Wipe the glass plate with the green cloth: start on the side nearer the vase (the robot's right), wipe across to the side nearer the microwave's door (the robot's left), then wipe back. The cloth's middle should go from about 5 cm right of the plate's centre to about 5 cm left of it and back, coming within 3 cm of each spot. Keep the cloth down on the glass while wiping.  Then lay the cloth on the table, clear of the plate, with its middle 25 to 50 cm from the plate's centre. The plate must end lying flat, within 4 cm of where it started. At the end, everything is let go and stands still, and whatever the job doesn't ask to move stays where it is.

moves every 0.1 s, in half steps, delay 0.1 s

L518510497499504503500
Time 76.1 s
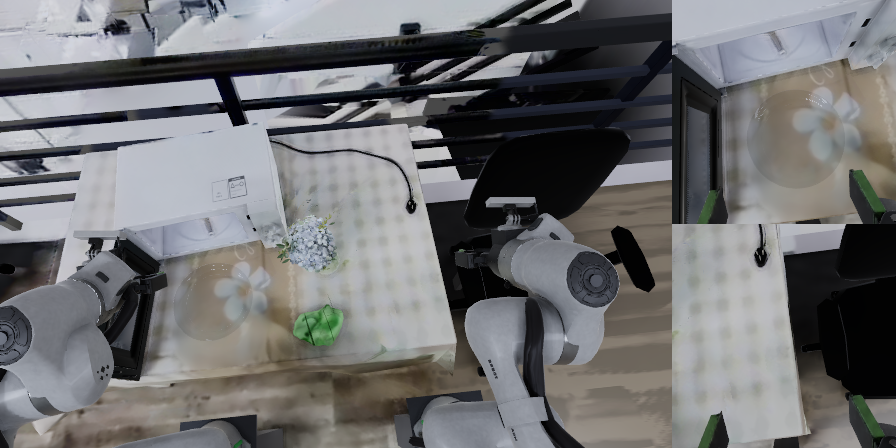C564 R576697333495589546600500509087e575652183 L394694320496587549600499509087e424651171

L536518494499508503500
L572536487498512505500
L593546480496516506500
L613558477495520509500
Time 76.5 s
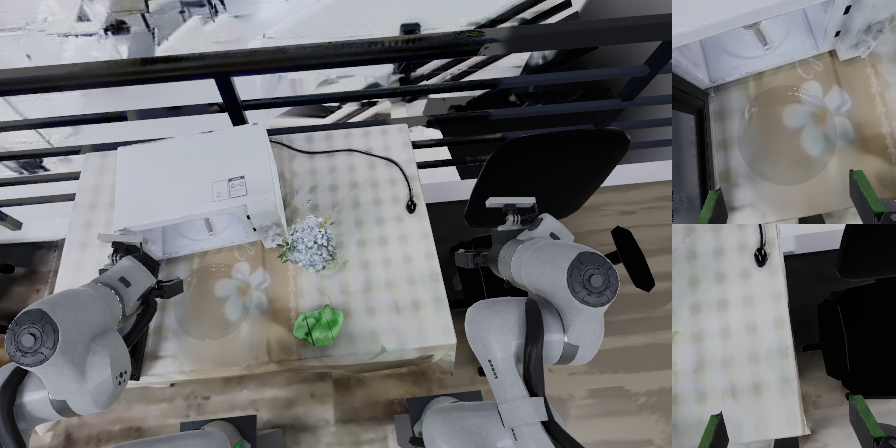C564 R576697333495589546600500509087e575652183 L404699318497588548600503501087e422654169

L616558478495522509500
L620558478495522509500
L620558478495520509500
L619558479495520509500
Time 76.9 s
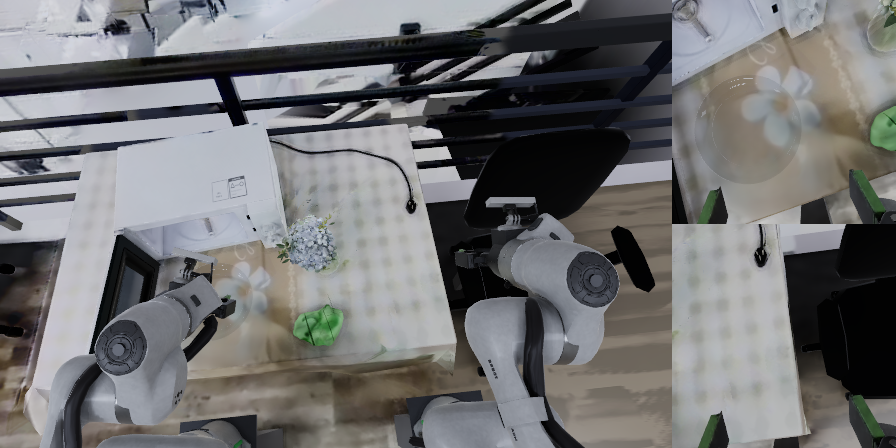C564 R576697333495589546600500509087e575652183 L428711313499590544598509484087e415657166

L617560482495522509500
L618562483493522509500
L618562483493522509500
L619562485493524509500
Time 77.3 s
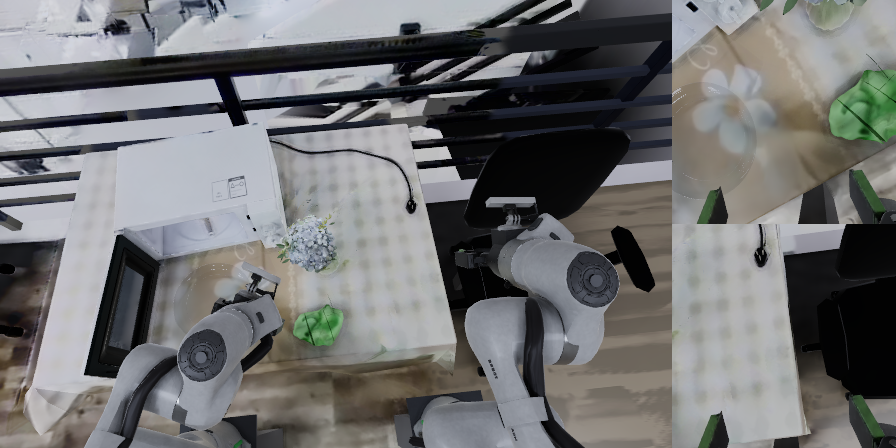C564 R576697333495589546600500509087e575652183 L453724308499592540593515467087e409649173

L617564486494526511500
L612572490492528512500
L612576495492530512500
L601582505491522506500
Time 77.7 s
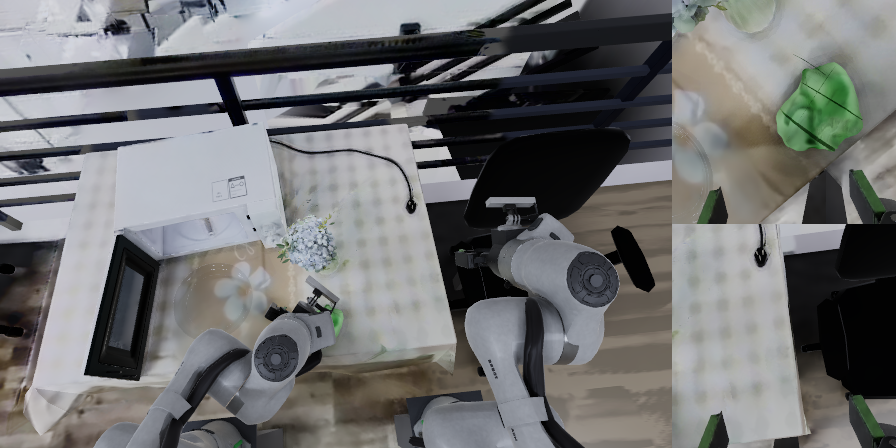C564 R576697333495589546600500509087e575652183 L477738305499594535583520447087e415635191

L593584513492516501500
L568576519493514498500
L549568521493512498500
L524548518496508500500
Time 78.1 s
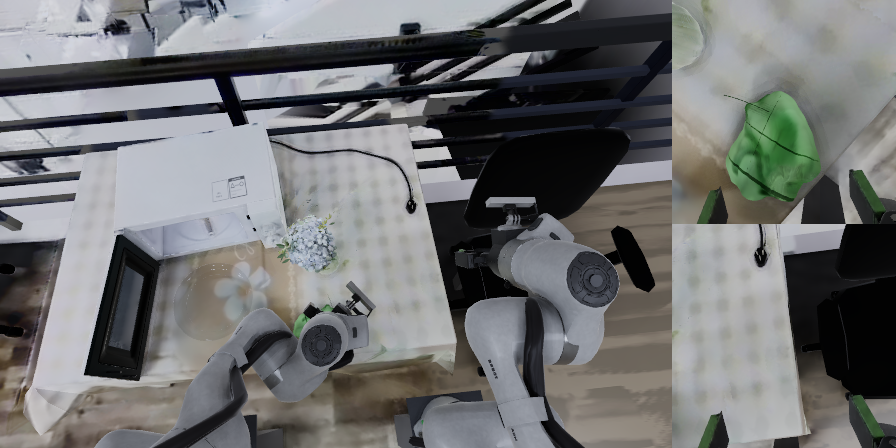C564 R576697333495589546600500509087e575652183 L493755306502596528575517436087e428627216

L517534515498506501500
L507512508
L503504503
hold
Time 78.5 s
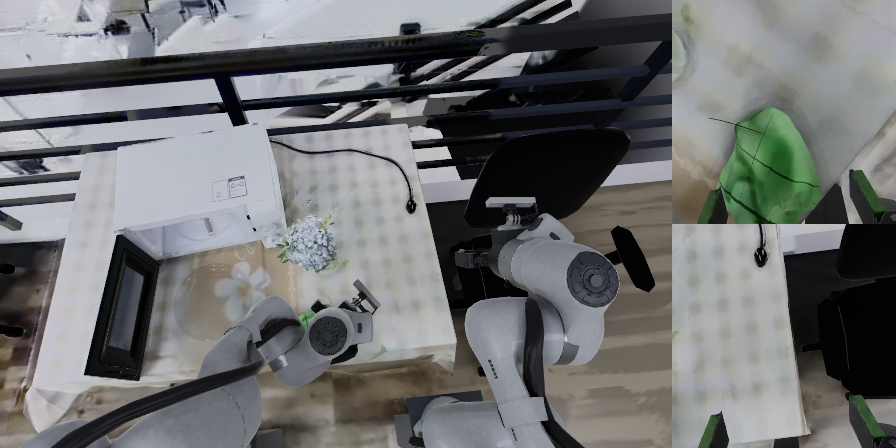C564 R576697333495589546600500509087e575652183 L496761309503596527572517433087e431626229

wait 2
L496524517500496500500
L490548534
L496548534499496498500
L500538526
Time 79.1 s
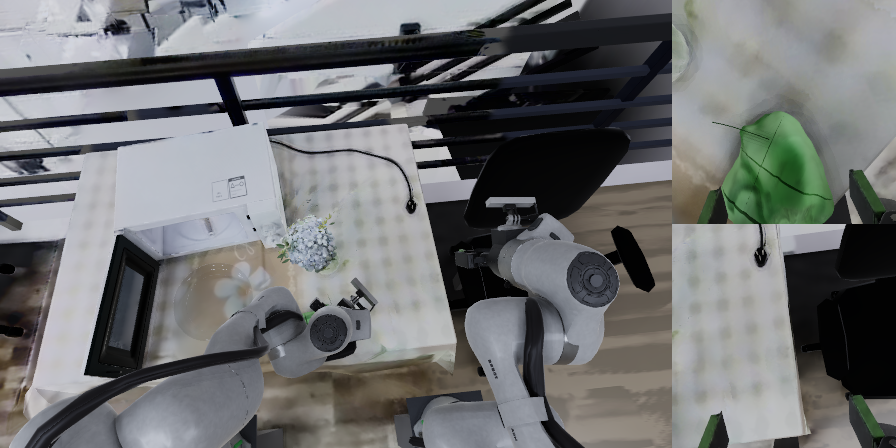C564 R576697333495589546600500509087e575652183 L495766313502596527574517434087e431626238

L501524513
L497542520500496500500
L495532519
L495544515
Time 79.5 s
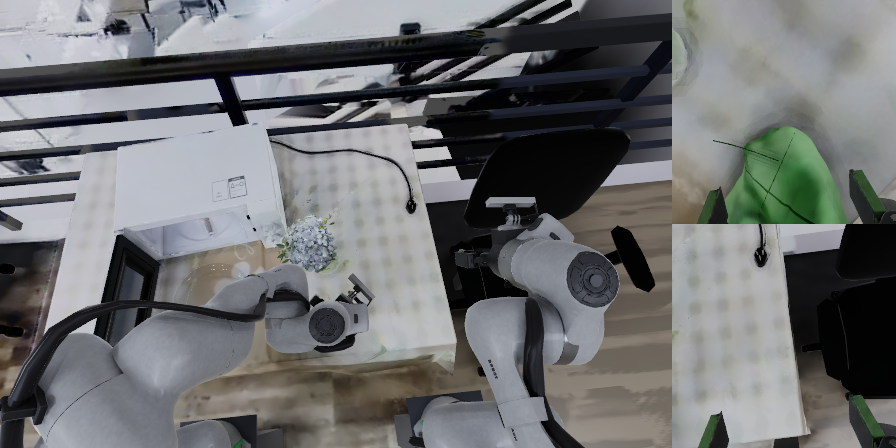C564 R576697333495589546600500509087e575652183 L494773316502596526575516436087e425629257

L498546512
L499554509
L498554512
L496532512
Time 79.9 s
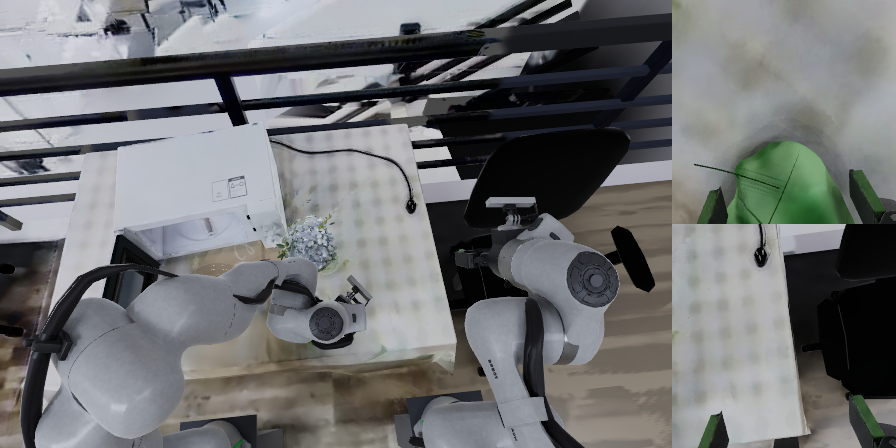C564 R576697333495589546600500509087e575652183 L493783318502597526575515436087e423635271

L500522504
L503510501501500502460
L501504502501500502460
L501500502500500500460
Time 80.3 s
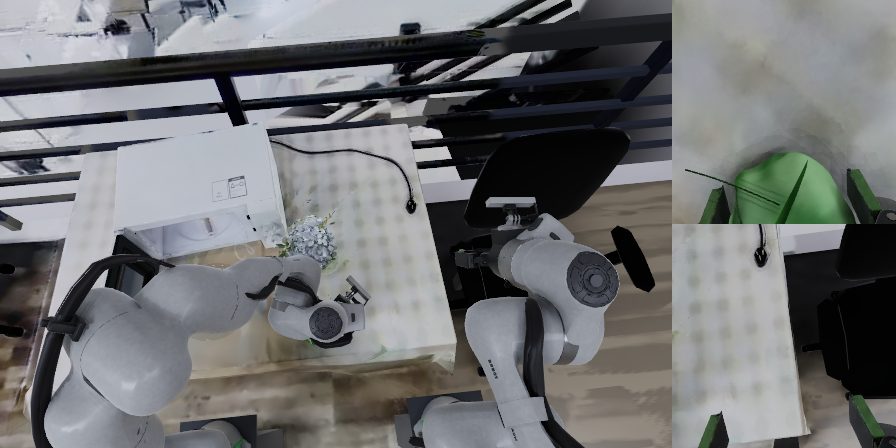C564 R576697333495589546600500509087e575652183 L493787319502596526575516436080e423638276

L500500500500500500460
L497500499500500500460
L497502497501500502460
L497502497501500502460
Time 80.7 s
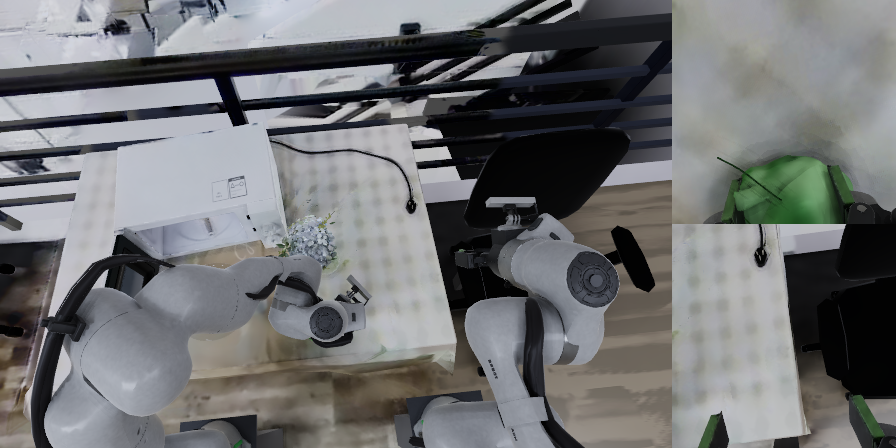C564 R576697333495589546600500509087e575652183 L493787320502596527575516436061e423638276

L497502499500500500460
L497500499
hold
L499476487
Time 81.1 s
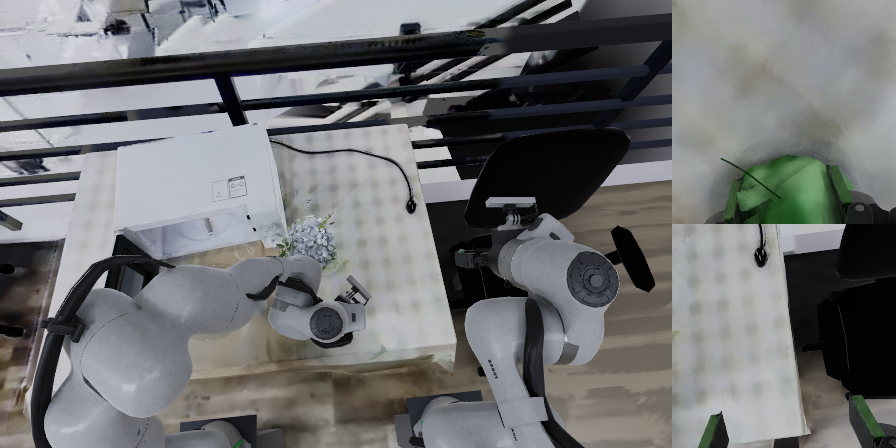C564 R576697333495589546600500509087e575652183 L493787320502596527575516436060e423637274

L499452477
L500434468500500500460
L503432471500500500460
L505438470500500500460
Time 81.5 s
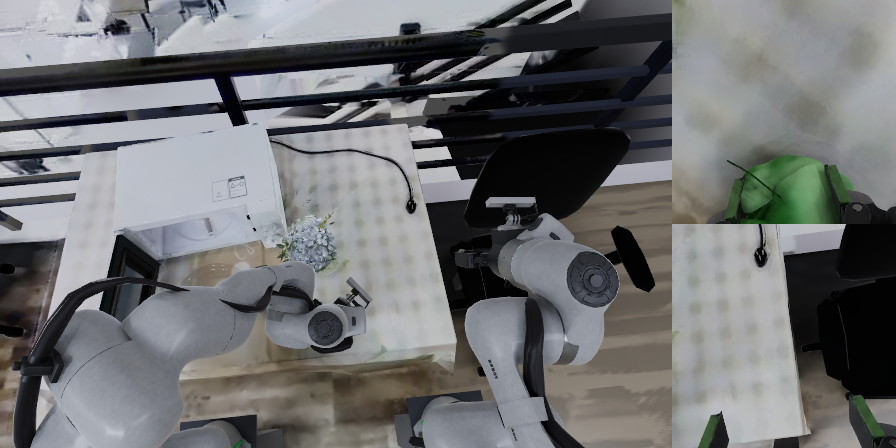C564 R576697333495589546600500509087e575652183 L493778315502596527575516436058e425631262

L502438473
L502462484
L505482491e517496450
L504496500
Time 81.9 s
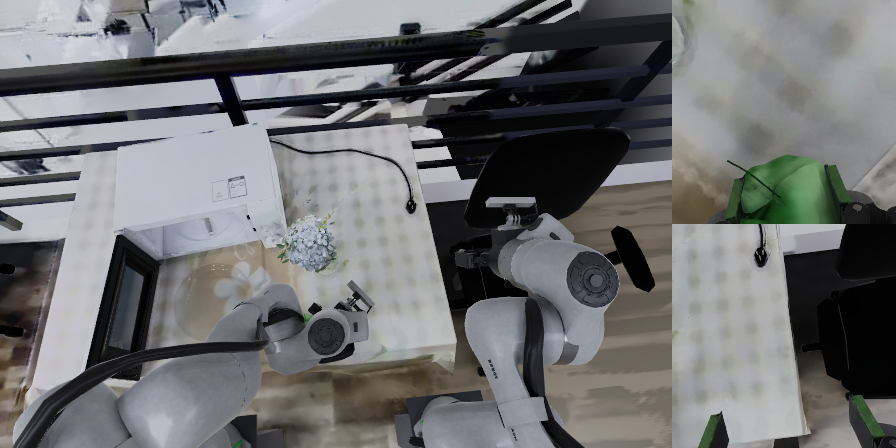C564 R576697333495589546600500509087e575652183 L493769310501596527575517437058e431626240

L502500506
L506498504
L507496502
L505496502
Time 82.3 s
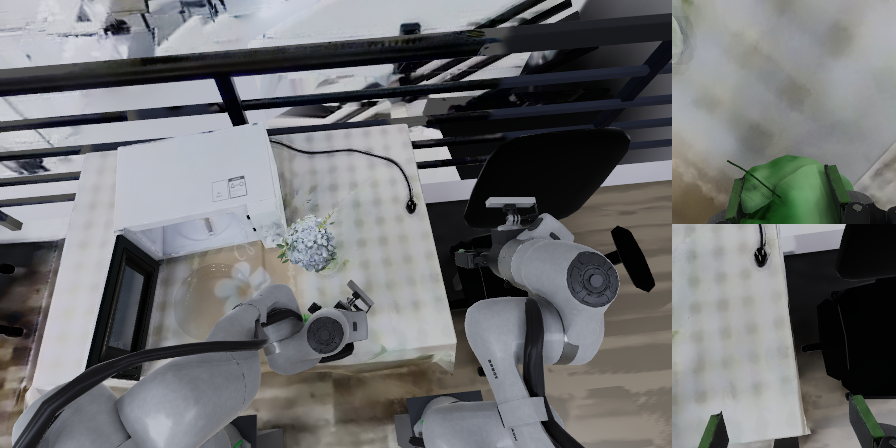C564 R576697333495589546600500509087e575652183 L493769311501596527575516436058e431626240

L504498500
hold
hold
hold
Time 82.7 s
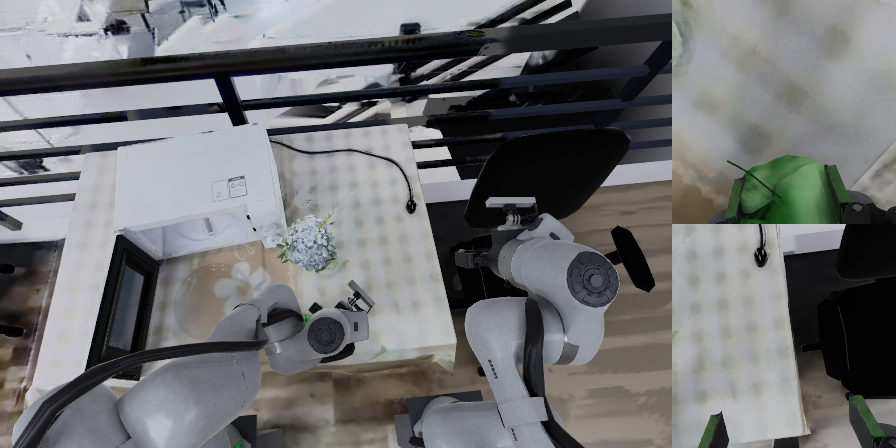C564 R576697333495589546600500509087e575652183 L494768311502596527575516436058e432626238

hold
L487492488496500506490
L473484476494498513490
L444466451491496527490
L426456437489496537490
L400452438480494549490
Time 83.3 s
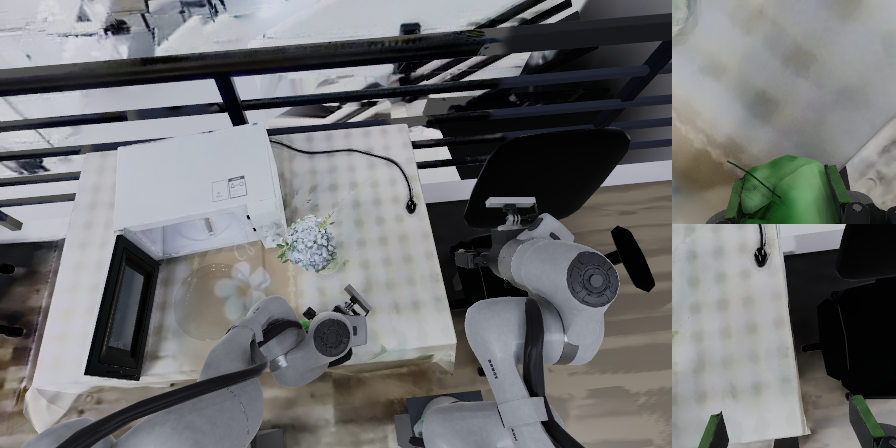C564 R576697333495589546600500509087e575652183 L486764304488597522574524437058e432626227

L387456452479492556490
L385468487490482530490
L393480512506474500490
L387500540523468472490
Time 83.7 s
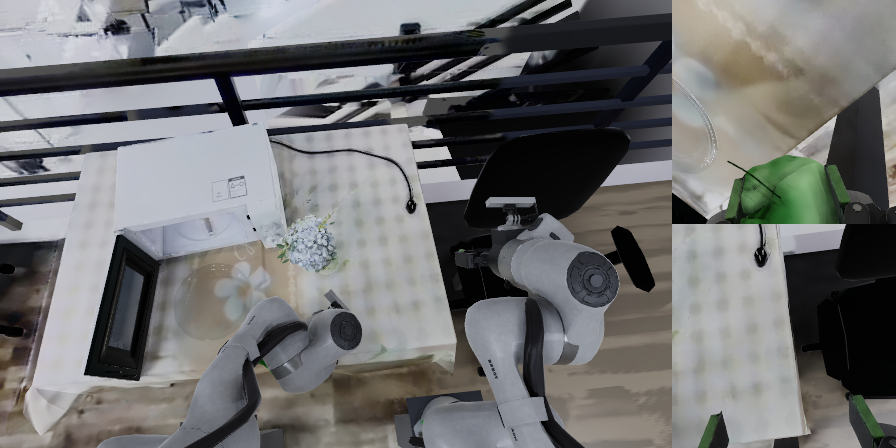C564 R576697333495589546600500509087e575652183 L463756298461591510572538442058e430628213

L395510556531466460490
L409522585532468455490
L416530593530470460490
L428532606527472464490
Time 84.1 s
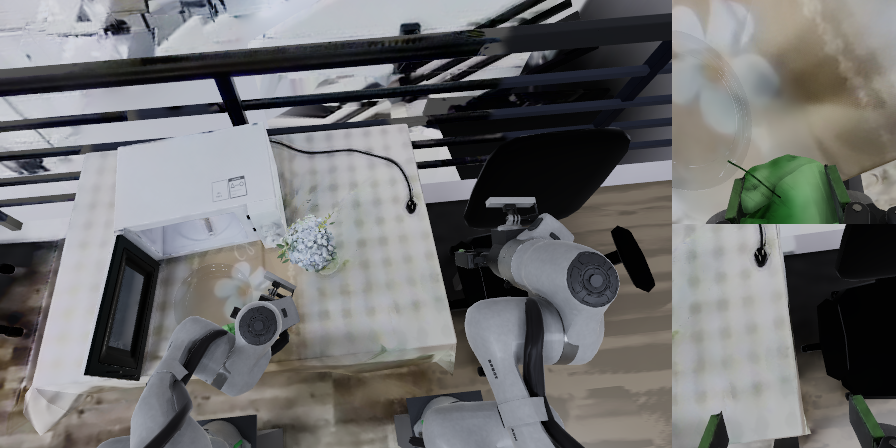C564 R576697333495589546600500509087e575652183 L442758311482596523592525471058e427630205

L430532605525474464490
L434530599524476467490
L438528593524478469490
L448526581521480472490
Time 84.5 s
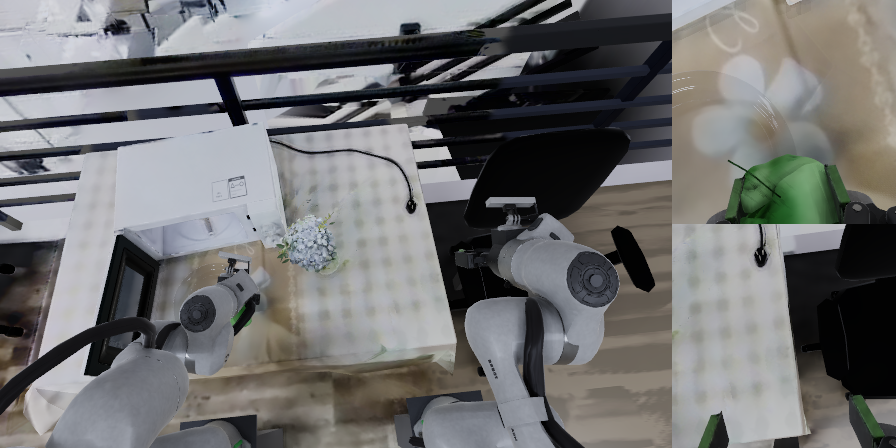C564 R576697333495589546600500509087e575652183 L427764332499592539600504493058e423625233

L448526574519478473490e438522632
L455542561515482479490e460534632
L468556545511490485490e478542629
L494554522504498494490
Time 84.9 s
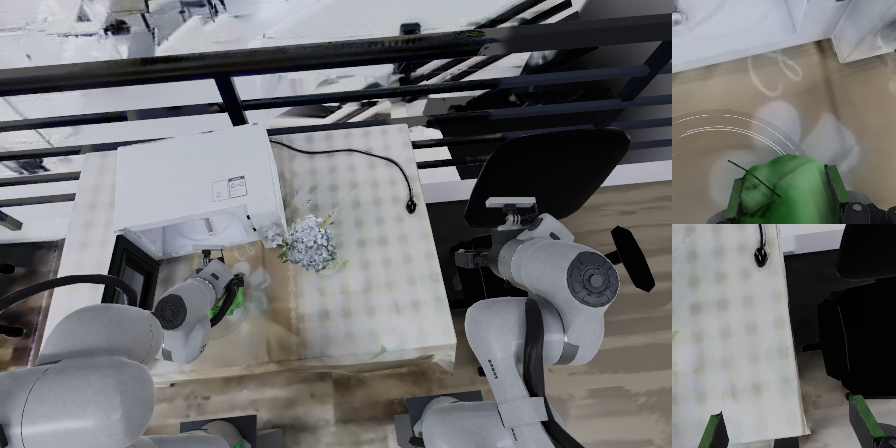C564 R576697333495589546600500509087e575652183 L418771345507586550599488506058e413629258

L501540508
L497528503
L498522501
L498512501
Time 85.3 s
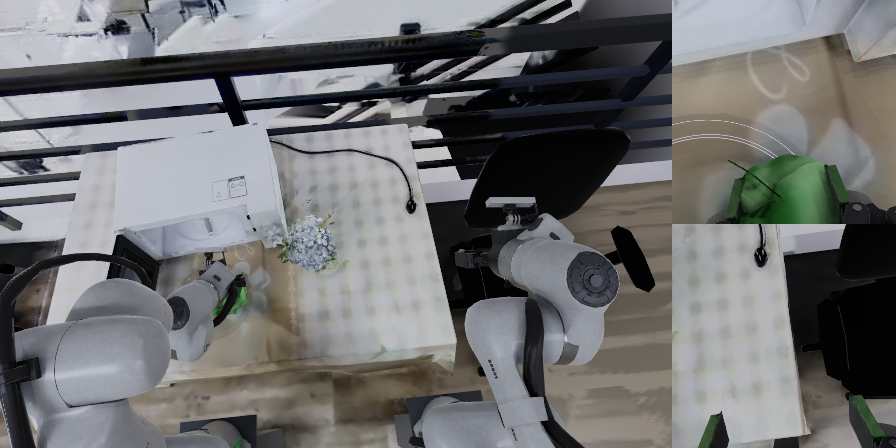C564 R576697333495589546600500509087e575652183 L418779347509586551599487506058e412634271

L497506499
L497502497
L497502497
L497502499
L499502498
L499502498
hold
